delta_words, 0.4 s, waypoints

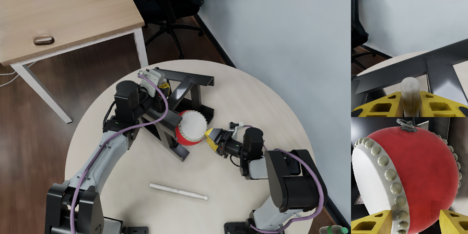R 108 805 372, -80 26 54, 22 96 -15, 40. L -56 611 477, 55 23 80, 83 0 -56, 13. Camera 889, -2 87 50, 100 2 0

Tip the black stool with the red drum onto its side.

R close 1 L left 5 up 40 away 3 tipaway 0 close 8
